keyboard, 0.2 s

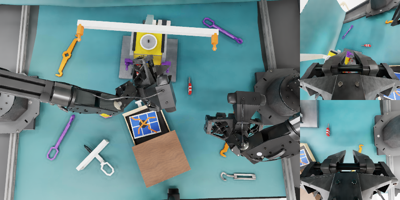R 240 705 91, 3 86 51, 100 0 -6, 25. L 53 631 206, 65 51 57, 28 54 -79, 25. Camera 778, 0 98 20, 100 0 0

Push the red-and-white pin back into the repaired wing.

R> a9 w7 L> a6 w1 i3 e7 j2
